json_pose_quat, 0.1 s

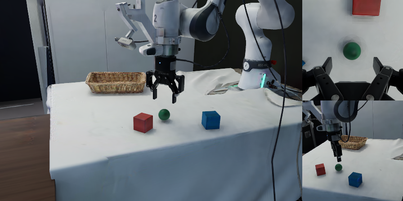R 535 151 80, 0 0 -100, 62 -78 0, 77. Camera 890 978 411, -32 -88 -35, -94 34 0
{"arm": {"position": [0.535, 0.151, 0.080], "rotation": [0.001, 0.944, 0.330, -0.002], "gripper": 0.077}}

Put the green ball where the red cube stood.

{"arm": {"position": [0.534, 0.151, 0.067], "rotation": [0.001, 0.944, 0.330, -0.003]}}
